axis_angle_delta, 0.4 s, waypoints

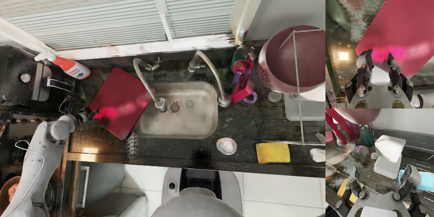R 359 -448 176, 89 37 -27, 37 -93 -3, 121. L 427 548 66, 44 -9 -89, 11 -98 15, 39. Camera 313 -9 879, 15 22 -96, 2 -98 -22

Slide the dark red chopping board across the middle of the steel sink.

left position: 2.9 5.1 -1.0; rotation: 0.35 -0.33 -0.87 12.8; gripper: 1.6
